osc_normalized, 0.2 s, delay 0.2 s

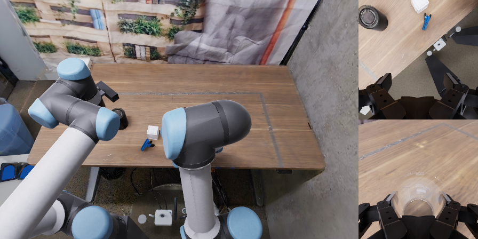R 506 -136 73, 58 -50 -64, -65 -76 0, 66. L 328 251 313, 0 -2 -100, -67 -74 1, 85. Camera -125 -35 1010, 57 0 -82, 0 -100 0

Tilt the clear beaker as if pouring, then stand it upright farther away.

[0.000, 0.000, -0.005, 0.000, 0.000, 0.000, 0.38, 0.000, 0.000, 0.000, 0.000, 0.000, 0.000, -1.00]
